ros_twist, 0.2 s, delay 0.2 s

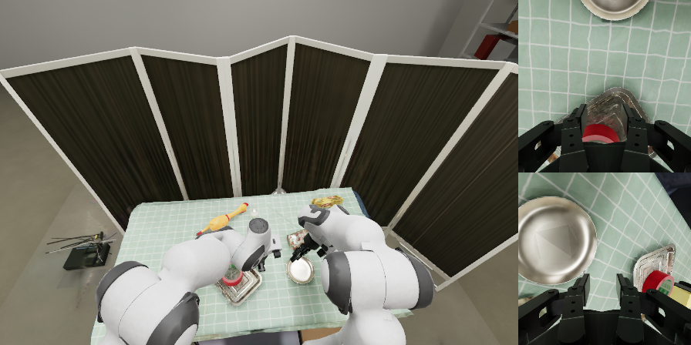R 412 -200 116, -20 52 -83, -47 69 55, 32. L 385 -32 135, 3 -1 -100, -99 -14 -3, 40. Camera -58 -17 1161, 70 -2 -71, -4 -100 0

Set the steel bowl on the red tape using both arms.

right_twist: {linear: {x: -0.008, y: -0.120, z: -0.020}, angular: {x: 0.19, y: 0.20, z: -0.40}}
right_gripper: {position: 0.032}
left_twist: {linear: {x: 0.008, y: -0.129, z: -0.045}, angular: {x: 0.00, y: -0.03, z: -0.13}}
left_gripper: {position: 0.040}
